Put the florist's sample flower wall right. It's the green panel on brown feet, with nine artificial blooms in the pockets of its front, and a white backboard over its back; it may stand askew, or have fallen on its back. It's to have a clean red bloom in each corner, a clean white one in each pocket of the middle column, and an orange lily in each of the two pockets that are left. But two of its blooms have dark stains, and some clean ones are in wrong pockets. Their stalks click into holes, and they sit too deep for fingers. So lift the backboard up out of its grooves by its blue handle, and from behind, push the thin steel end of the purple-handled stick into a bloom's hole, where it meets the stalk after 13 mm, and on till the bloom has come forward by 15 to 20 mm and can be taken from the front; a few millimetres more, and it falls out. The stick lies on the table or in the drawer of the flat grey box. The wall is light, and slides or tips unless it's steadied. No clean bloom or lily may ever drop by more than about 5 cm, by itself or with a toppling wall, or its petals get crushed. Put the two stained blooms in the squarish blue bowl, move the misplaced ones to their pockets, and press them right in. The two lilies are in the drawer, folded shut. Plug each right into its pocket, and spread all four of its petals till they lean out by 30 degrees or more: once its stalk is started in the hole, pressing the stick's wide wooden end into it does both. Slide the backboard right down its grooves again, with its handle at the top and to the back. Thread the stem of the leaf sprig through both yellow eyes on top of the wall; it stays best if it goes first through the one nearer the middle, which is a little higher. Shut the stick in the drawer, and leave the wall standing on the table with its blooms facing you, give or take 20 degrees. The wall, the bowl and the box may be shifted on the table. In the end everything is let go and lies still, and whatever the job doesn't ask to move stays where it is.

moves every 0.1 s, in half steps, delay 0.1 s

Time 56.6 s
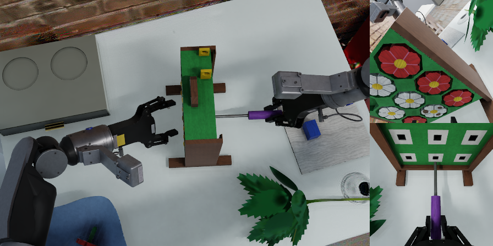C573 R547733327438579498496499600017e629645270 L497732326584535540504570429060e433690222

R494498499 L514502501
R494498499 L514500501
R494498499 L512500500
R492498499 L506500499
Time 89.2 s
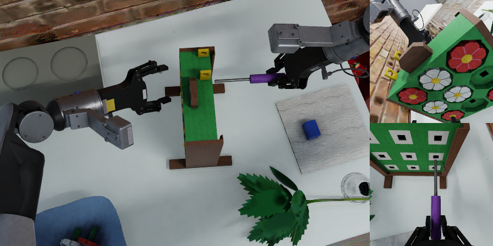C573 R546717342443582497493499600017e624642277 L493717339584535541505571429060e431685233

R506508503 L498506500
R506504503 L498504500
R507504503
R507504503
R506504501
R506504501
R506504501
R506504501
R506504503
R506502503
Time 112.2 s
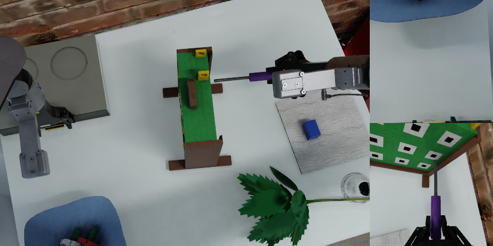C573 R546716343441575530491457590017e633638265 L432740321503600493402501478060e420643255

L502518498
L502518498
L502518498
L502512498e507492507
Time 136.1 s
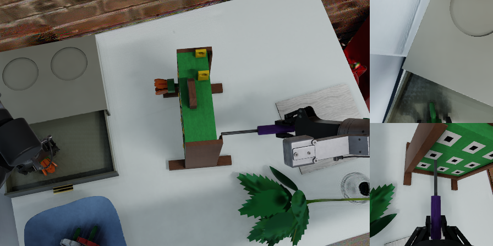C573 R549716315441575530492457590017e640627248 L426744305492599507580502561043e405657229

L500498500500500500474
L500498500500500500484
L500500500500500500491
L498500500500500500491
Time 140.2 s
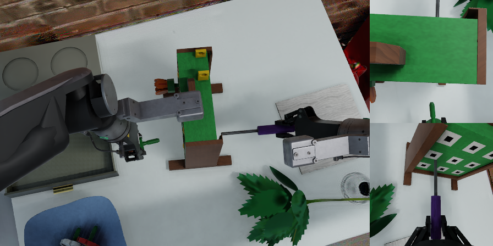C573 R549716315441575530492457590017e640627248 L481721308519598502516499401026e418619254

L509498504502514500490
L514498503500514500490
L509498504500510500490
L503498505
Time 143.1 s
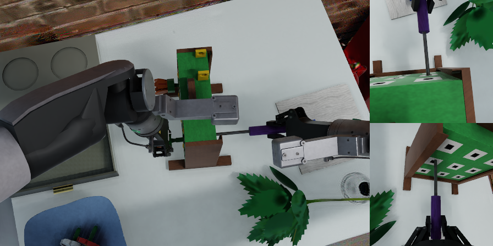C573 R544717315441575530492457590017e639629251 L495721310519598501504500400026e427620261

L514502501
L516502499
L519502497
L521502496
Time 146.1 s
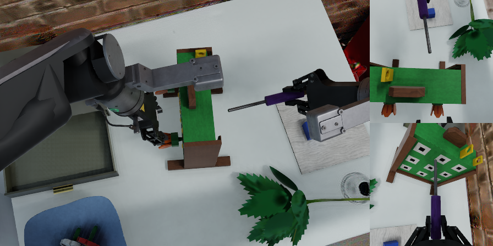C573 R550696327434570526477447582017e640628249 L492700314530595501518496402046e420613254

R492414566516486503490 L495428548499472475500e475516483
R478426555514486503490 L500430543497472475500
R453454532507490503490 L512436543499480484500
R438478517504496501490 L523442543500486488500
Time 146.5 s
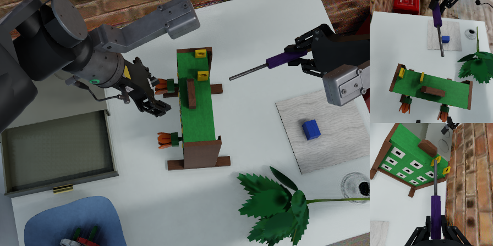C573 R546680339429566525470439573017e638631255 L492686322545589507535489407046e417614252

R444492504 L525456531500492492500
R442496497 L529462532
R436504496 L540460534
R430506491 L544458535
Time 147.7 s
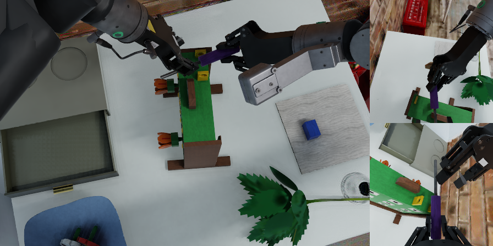C573 R518679338428565525468438572017e629640272 L503672333549587509539487409046e427610259

R490506500
R490506500 Le503486496
R490504500 Le503486496
R490504500
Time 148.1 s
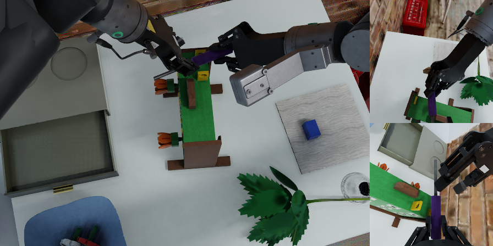C573 R515680338428565524468438572017e628640273 L503672333549587509539487409046e427609259

R496504501
R502504500
R504504503
R504504503
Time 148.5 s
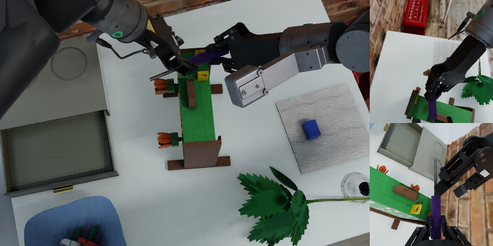C573 R514680337428565524468438572017e627641274 L503672333549587509539487409046e427609258

R504504503
R504504503
R504504503
R504502503
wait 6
L510518502500500500493
L518530503500500500493
L518532499
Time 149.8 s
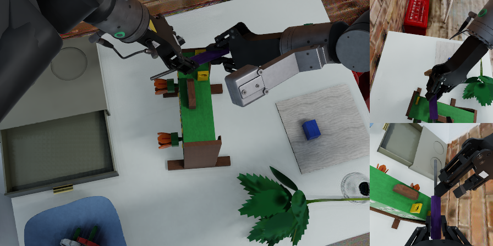C573 R514680338428565525468438572017e627641274 L503673334549587510539488409044e428609259

L514526501500500500492
L512522502500500500493
L513518498
L510516500
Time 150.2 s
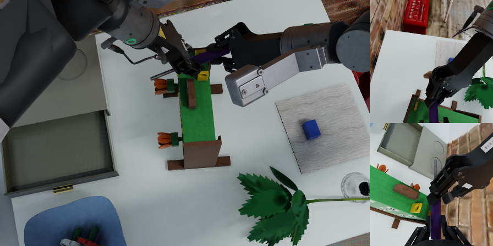C573 R514680338428565525468438572017e627641274 L507679334548587510539488409034e429612261

L508514501
L508514500
L506512499
L502504498498500498467
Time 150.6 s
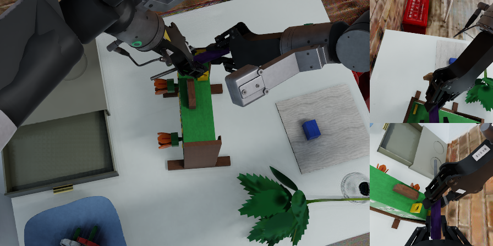C573 R515680338428565525468438572017e627641274 L508681335548587509539488409034e430613262

L498498498498500498467
L498496500500500500481
L498498500500500500485
L498498500500500500485
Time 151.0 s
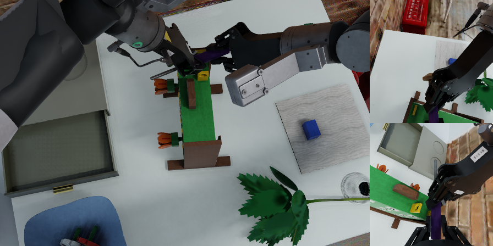C573 R514680338428565525468438572017e627641274 L508681335549587509539488409017e430614262

L498498498500500500485
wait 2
R500502500502500500520
R500502500502500500520
R500500498500500500516
R497498495
R497498495
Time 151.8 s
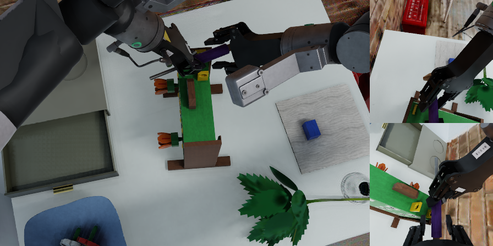C573 R515680338429565525469438572035e627641273 L508681334549587509539488409017e430614262

R498498498
hold
R496498497
R496498497
R516482491
R535466484
R532476492496502501500 L470502498
R519498497491504502500 L440502495
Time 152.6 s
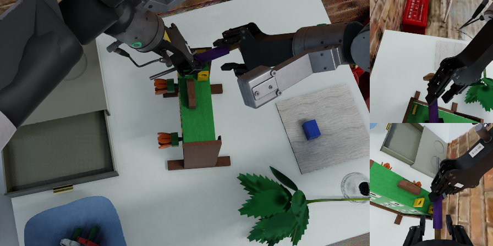C573 R519677336429566525469439573035e630639271 L507681334549587509539488409017e429614261

R511510498489504502500 L425502498
R506530501484504501500 L428502495
R503550507478508500500 L425502496
R493554503478508500500 L430502495
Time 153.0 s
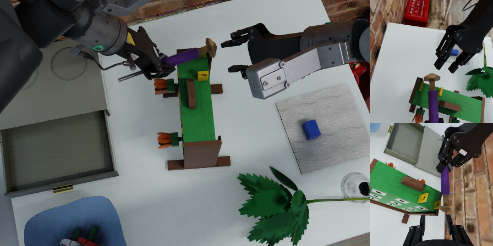C573 R522681337429567521472446580035e630639270 L493682333549587509539488409017e422613256

R491554502477506502493 L430506495
R491558502475506501493 L428508495
R491554502478506500495 L434508496
R489558502475508501500 L441524499502504500490
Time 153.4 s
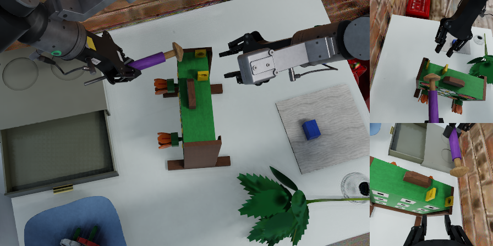C573 R521691338430570514477458588030e627642274 L481683332549587509539488409017e417613251

R491566506471510503500 L444542504504510501490
R493552503477506502500e477532516 L461540501502506500490
R491544502482504501494e477532514 L475548503502506502490
R489548504477506502494 L482562509506514503490
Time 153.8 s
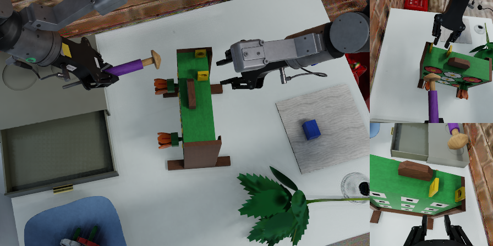C573 R521704339430571505483476595028e622648278 L470689332549587508533490406017e414616250

R491552504477508502500 L485572505504514501490
R491554504477508502500 L487572504504514501490
R491554502477508502500 L487572506504514501490
R491550502480506500500 L489568506504512501490
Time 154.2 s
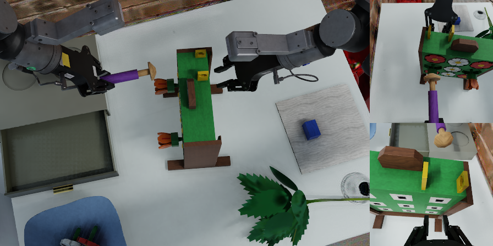C573 R520714340430571498489491599023e617653281 L467702333549587507523495403017e415621252

R492530500486504501500 L491546504502508502490
R492510500 L493536503502506502490
R496500499 L495534505504508501490
R494498499 L493536503502506500490
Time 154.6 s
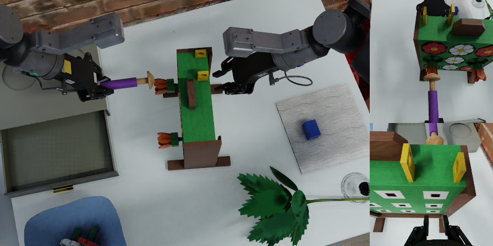C573 R519720341429571494491500600023e614656282 L466711334549587506516498401017e417626255

R494498499 L495530503502504500490
R494498497 L498524502502504500490
R494498497 L498520502
R494498499 L497516504500504502490
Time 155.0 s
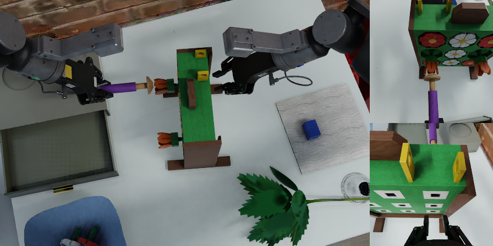C573 R519720341429571494491500600023e614656282 L465716334549587505513499401017e418629256

R496496499 L497516504
R496496499 L500514502502502500490
R494496499 L498516500
R494496499 L496512499500502500490
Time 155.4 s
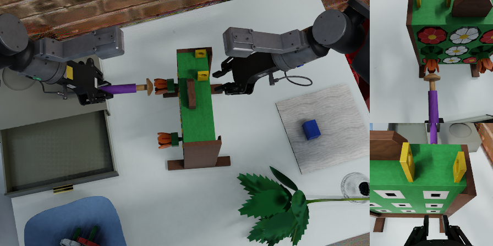C573 R519720341429571494491500600023e614656282 L464719335548587505511500401017e420631257

R496496499 L496508501
R494496499 L500504502
R494496499
R496496499
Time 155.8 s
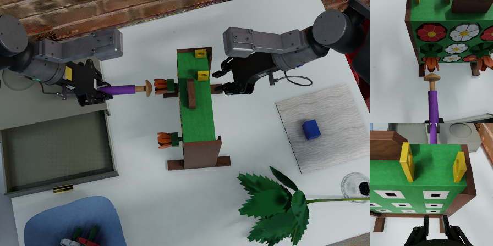C573 R519720341429571494491500600023e614656282 L464720335548587505510500400017e420632257

R496496499
R494496499
R494496499
R494496499
R496496499
R496496499
R496498499
R496498499
R496496499
R496496499
R496498499
R496498499
R496496499
R496496499
R496498499
R496498499
R496496499
R496496499
R496498499
R496498499
R496496499
R481496494 L514498503
R465496491 L528498503
R471496493 L536498503
R487496495 L538496501
L538496501
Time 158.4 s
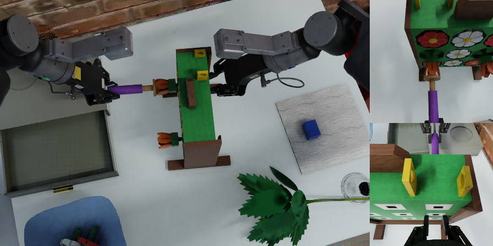C573 R515720340429570494491500600023e612656283 L467721336548588505510500401017e421632258

L536494501
L526496501
L522496502
L520496502
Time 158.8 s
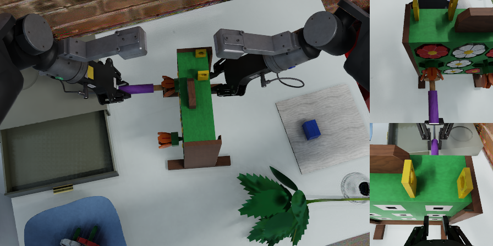C573 R515720340429570494491500600023e612656283 L473721336548588505510500401017e423632259

L520496500
L516496499
L516496499
L518496501
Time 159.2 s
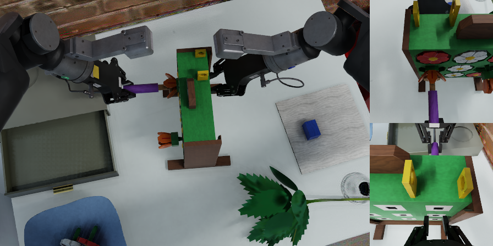C573 R515720340429570494491500600023e612656283 L475721336548588505510500401017e424632260

L522496500
L522494500
L520494500
L520494500
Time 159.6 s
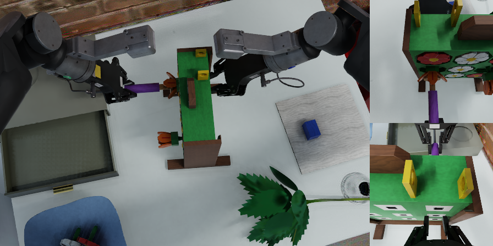C573 R515720340429571494491500600023e612656283 L476721337547588505511500401017e424632260

L520494500
L518494499
L519494497
L519494497
L519494497
L519494497
L511494494
L502494488
L503498494
L503502505
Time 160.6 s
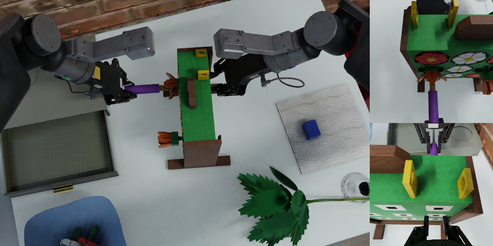C573 R515720340429571494491500600023e613656283 L476721336547588505511500401017e424631260

L504498511
L504494513
L505490505
L507488495
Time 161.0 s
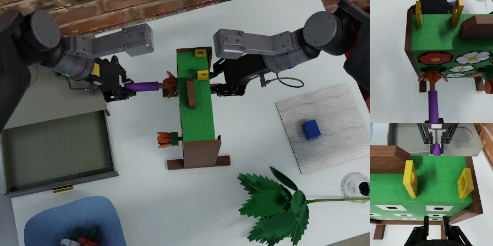C573 R515720340429570494491500600023e613656283 L476721337548588504510499400017e425632260

R519500483 L477490492
R539500467502502500500 L447494492
R539506479 L454498495
R523508464 L467500490500500502490
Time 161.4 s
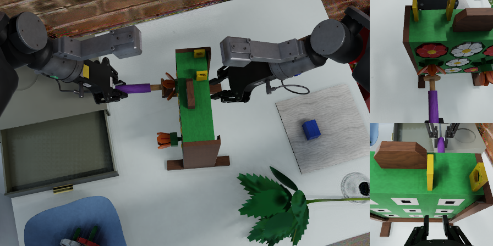C573 R517719336428569494491499600023e616655280 L472720336549587504509500400017e423632259

R513504443 L473500479498502500490
R516508428 L466500473496502499490
R515508454 L477500481
R515508454 L493498462494500501490
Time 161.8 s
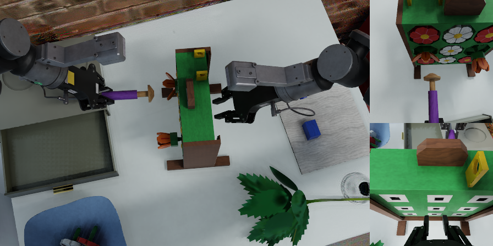C573 R519719325428569495491498600023e623653274 L465720332549587503509498400017e419631256

R514506446 L504498438490500500490
R514508434 L503498429488500498490
R513508452 L504496448490500498490
R512508478 L502496458492500499490
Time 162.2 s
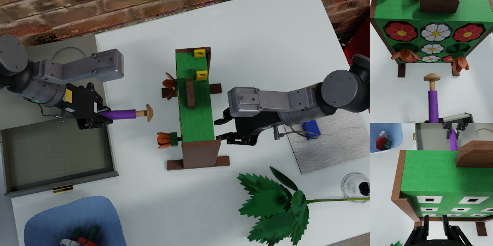C573 R520719314428569495492498600023e628650270 L465721321549587497509491401017e414629251

R511506498 L504496458494500499490
R510506502 L501498462494500499490
R510506502 L502496470494502499490e494482491
R508504501 L500496476e495482493
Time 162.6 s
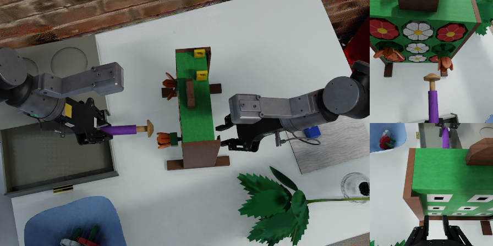C573 R520719312428570495492499600023e629649268 L465721313550587492509486401017e411627248

R506504501 L500498480498500502490
R506504501e501508496 L501498482
R506504501 L501498486498500500490
R502504500 L500496488
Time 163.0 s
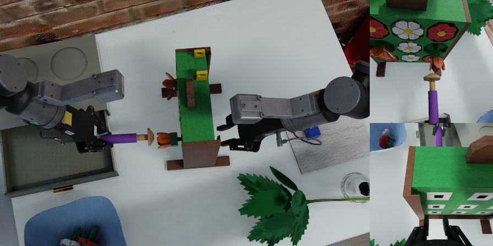C573 R521720312429570495492499600023e629649268 L466720309549587491508485402017e410625247

L501496486496500499490
R504502503 L501498486
R504502503 L500498492
R504502503 L499498496
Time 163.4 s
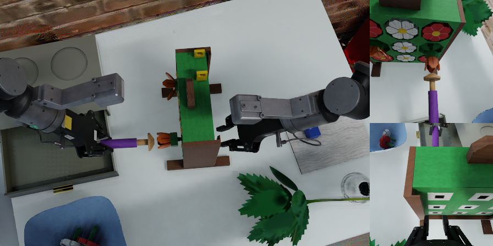C573 R521720312429570495492499600023e629650268 L466720307550586489508483402017e409625246

R504502503
R504502503
R504502503
R504502503
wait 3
R494500501 L514500503
R484500501 L528502503
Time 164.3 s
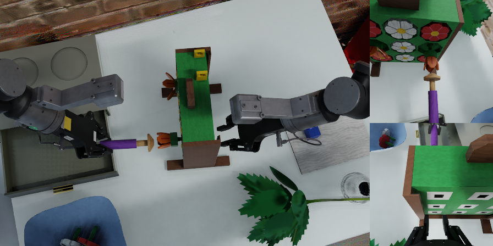C573 R521720312429570495492499600023e629650268 L466720307549586489509483402017e409625246

R476498500 L540500501
R476496500 L541502499
R484498499 L538500501
R492498499 L536500501
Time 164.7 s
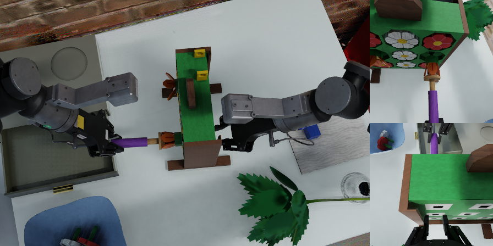C573 R518720312429570495492499600023e627652269 L472720308549587490509483402017e411625248

R496498499 L526500501
R496498499 L523500498
R496498499 L522500500
R496498499 L522500500
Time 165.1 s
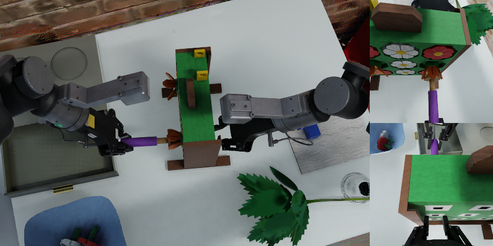C573 R517720312429570495492499600023e627652269 L476720308549587490509483402017e412625249

R496498499 L516498499
R496498499 L516498499
L520498500
L523498498
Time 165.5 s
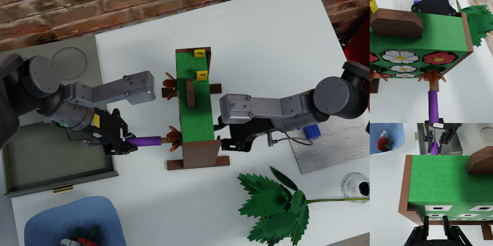C573 R517720312429570495492499600023e627652270 L478721308549587490509483402017e413625250

L523498498
L521496498
L521496498
L521496498
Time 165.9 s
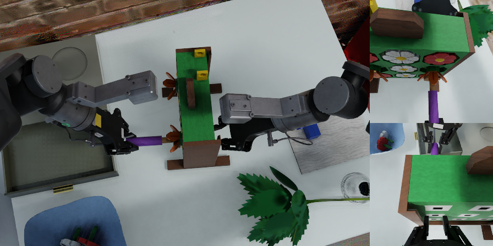C573 R517720312429571495492499600023e627652270 L478721308548587490510483402017e413625250

L521496498
L521496498
L521496498
L521496498
L521496498
L514496492
L504496489
L505500493
L506504503
L504500509
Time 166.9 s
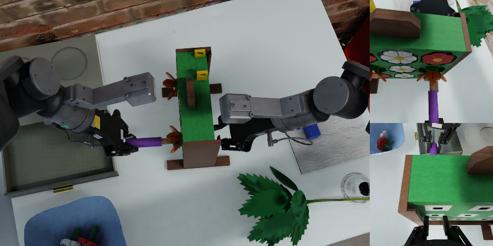C573 R517720312429571495492499600023e627652270 L478721308549587490509483402017e413625250

L504496511
R502498498 L505492505
R508500500 L507488497
R538502505499498494500 L489490494
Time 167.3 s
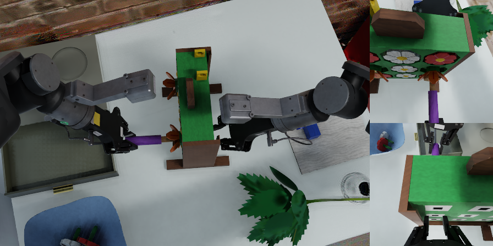C573 R517720312429570495492499600023e627651269 L478721309549587489509483402017e413625250

R567504512500496488500 L471496493
R581504525503498486500 L454502494
R557504521502500490500 L468502496
R557504521502500488514 L465504500500496500490
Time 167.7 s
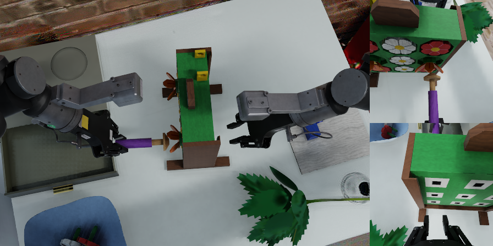C573 R527720314433574493489499599023e630648268 L472720307550586489508483402017e411625248

R569504523503496484514 L455506500
R580504529503498482508 L445510500502496502490
R559502523502500488500 L461510501
R559502523501500486511 L454514506502494500490
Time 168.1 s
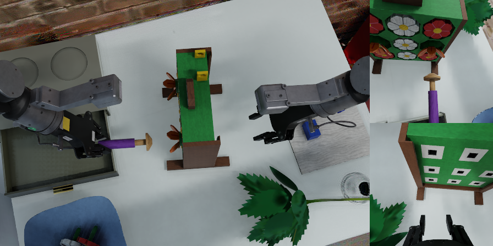C573 R539720317440580492485499599036e631645266 L464721307549587490510483402017e408625245

R571504523501498482511 L441522511502492500490
R580502529503498482506 L429528511502490502490
R559502521502498488500 L450520507502494500490
R552504518503500486509 L450522507502494500490
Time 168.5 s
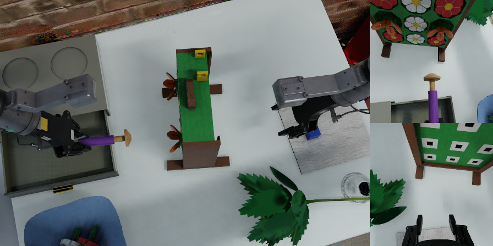C573 R551721321449586492482499598046e632642265 L453725309549587495515486402017e406627243

R558508515502498480509 L441530509502492502490
R564508518502498478506 L431534509502490502490
R553512512506498471500 L444542506502492500490
R542518504509496465500 L455554504
